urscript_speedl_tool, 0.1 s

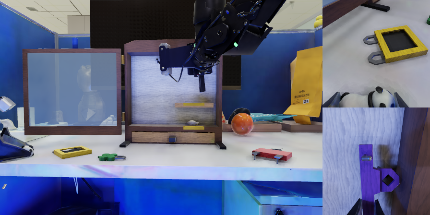R 96 -106 590, 0 0 100, -7 -100 0, 11. L -311 113 472, 81 35 46, 49 1 -87, 52. Camera 124, 0 3 100, 100 0 0

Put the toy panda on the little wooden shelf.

speedl(in_tool([0.000, 0.000, 0.000, 0.00, 0.00, 0.00]), a=5) # right
rq_move(255) # right
speedl(in_tool([0.000, 0.000, 0.000, 0.00, 0.00, 0.00]), a=5) # left
rq_move(222) # left
